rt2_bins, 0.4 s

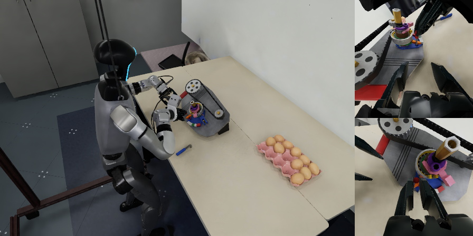R 303 17 83, 84 37 -40, 47 -86 18, 10. L 293 118 66, 35 -85 -39, -87 -13 -48, 49. Camera -68 -805 863, 28 68 -67, 93 -38 0

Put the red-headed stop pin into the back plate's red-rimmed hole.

0 127 121 127 128 128 128 255 128 128 128 128 128 128 98
